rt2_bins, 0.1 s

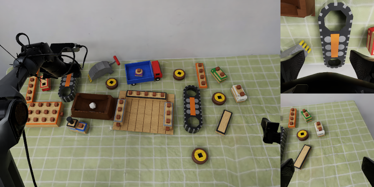R 234 -353 204, 77 -9 -64, -11 -99 0, 100. L 512 326 76, 35 -2 -94, 2 100 -1, 89. Camera 13 -3 711, 54 5 -84, 1 -100 -5

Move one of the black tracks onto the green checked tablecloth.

0 128 128 128 128 128 128 0 128 130 128 128 128 130 27
